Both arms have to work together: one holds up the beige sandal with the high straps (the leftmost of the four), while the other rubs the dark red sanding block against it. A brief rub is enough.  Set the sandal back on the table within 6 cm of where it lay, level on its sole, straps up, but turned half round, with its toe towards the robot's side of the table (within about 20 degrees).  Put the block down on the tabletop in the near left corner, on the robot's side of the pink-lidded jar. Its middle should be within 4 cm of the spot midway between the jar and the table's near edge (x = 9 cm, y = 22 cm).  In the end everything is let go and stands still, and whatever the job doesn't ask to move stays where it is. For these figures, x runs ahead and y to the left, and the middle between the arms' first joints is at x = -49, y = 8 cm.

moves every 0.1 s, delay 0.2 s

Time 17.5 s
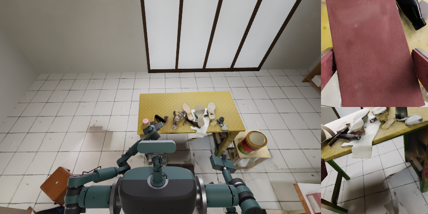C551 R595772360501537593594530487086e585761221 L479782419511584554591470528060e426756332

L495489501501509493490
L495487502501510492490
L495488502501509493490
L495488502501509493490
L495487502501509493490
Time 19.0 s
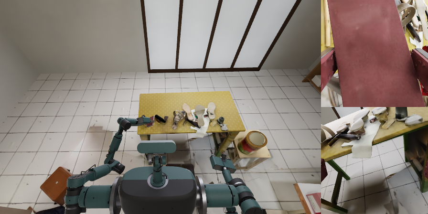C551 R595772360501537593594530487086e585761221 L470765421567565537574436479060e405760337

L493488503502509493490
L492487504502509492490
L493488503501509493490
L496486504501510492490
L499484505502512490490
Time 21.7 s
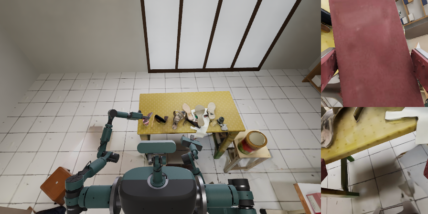C551 R548785396501564577594526478086e559779280 L464755424588545515547423457060e395750346

hold
R498501502e500500502
R492503507e499499507
R484506514500501498500e497498514
R477507520500501496500e495497521
R472507525500501495500e493495526
R469506528501501494500e492493530
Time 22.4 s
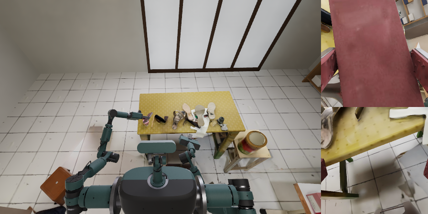C551 R544788400503564577594524476086e558778284 L464755424588545515547423457060e395750346

R469505530503502493500e492491531
R471504531504502492500e492489532
R473502531504502492500e491487532
R478499530506502491500e491485531
R483497528507502491500e492485529
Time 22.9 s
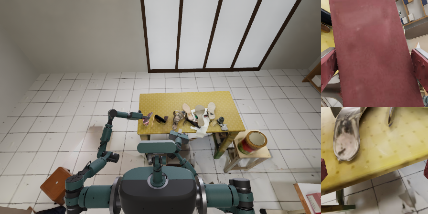C551 R529792415514560579595514473086e554774299 L464755424588545515547423457060e395750346

R487496526506502491500e492484527
R491494524506502492500e493485524
R494493520506502494500e494487519
R497495514504501495500e496490513
R498496509503500497500e498494507
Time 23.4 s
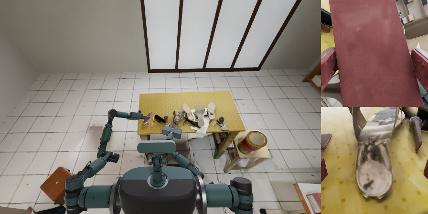C551 R521790429526548584595503469086e550767313 L464755424588545515547423457059e395750346

R499498504e499498503
hold
hold
hold
hold
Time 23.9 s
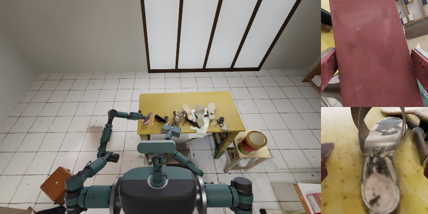C551 R521789432528544585595501469086e550764316 L464755424588545515547423457059e395750346

R502503503500500500482
R504506506500500500482
R504505505499500500494
R503505505
R502506505
R502506504
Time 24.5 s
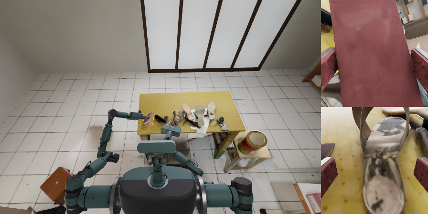C551 R520790434527544586595501470068e550764317 L464755424588545515547423457059e395750346

R501505504
R501504504
R501504503
R501504503
R501504503
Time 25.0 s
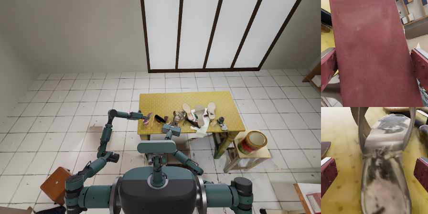C551 R521793436527544586595501470068e550763319 L464755424588545515547423457059e395750346

R501503502
R501503502e496500498
R501502502
R500502501
R500503502
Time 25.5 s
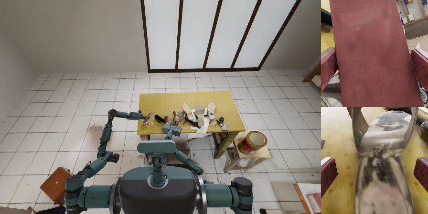C551 R523795438527545585595501469068e550762319 L464755424588545515547423457059e395750346

R501503502
R501503502
R500503502
R500503502
R501502502
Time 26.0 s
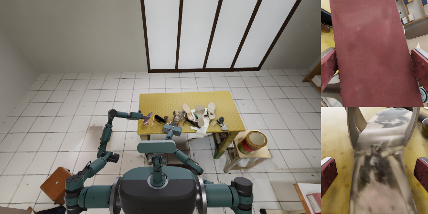C551 R523797439527545585595501469068e549762320 L464755424588545515547423457059e395750346

R501502502
hold
hold
hold
hold
